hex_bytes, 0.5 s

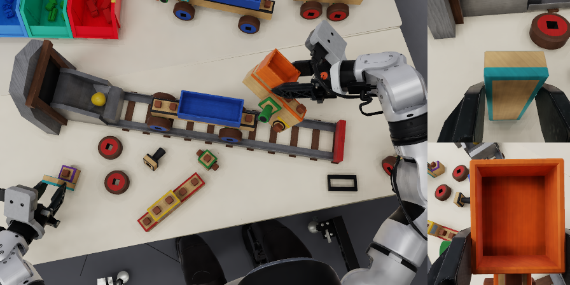R 121 601 256, -82 55 16, 43 40 81, 52. L -324 754 92, 24 51 83, 96 -2 -27, 31. Camera 822, 0 97 23, 100 0 0

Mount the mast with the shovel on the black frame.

800800800800800800DDD93785275882A84D880FFF
